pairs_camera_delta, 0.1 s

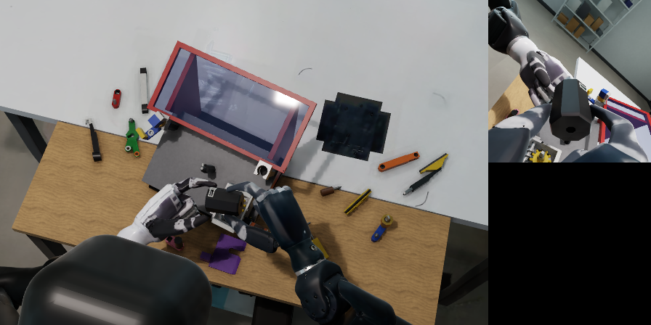R -25 69 1125, -87 -19 45, 8 -96 -26, 38, tips 2 86 169, 1 143 182, -12 97 120, -32 101 120, -51 103 119. L -62 70 1149, 90 1 -44, 24 -85 47, 55, tips -14 101 158, -15 172 161, 5 116 106, 20 117 104, 41 119 105. Camera 1315, 0 -41 -91

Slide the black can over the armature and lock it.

R: position x=+17 y=+13 z=+15 rotation rx=+1.2 ry=+1.7 rz=+0.6 grip=-38 thumb thumb_x=+0 thumb_y=+0 thumb_z=+0 | L: position x=-21 y=-2 z=+6 rotation rx=+0.9 ry=-1.3 rz=-0.3 grip=-16 thumb thumb_x=+0 thumb_y=+2 thumb_z=+0 index index_x=+1 index_y=-6 index_z=+0
